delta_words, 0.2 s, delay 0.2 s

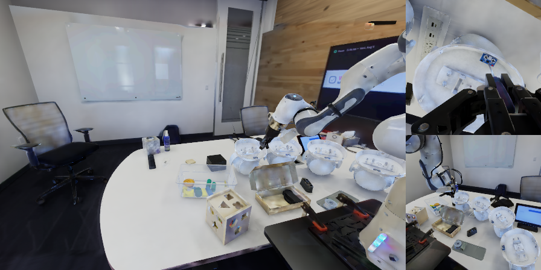R 365 392 885, -14 91 39, -76 16 -63, 14. Camera 655, 1 35 94, 100 -3 0

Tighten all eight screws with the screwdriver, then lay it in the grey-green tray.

R right 5 up 2 near 3 ccw 2 tipright 2 close 14
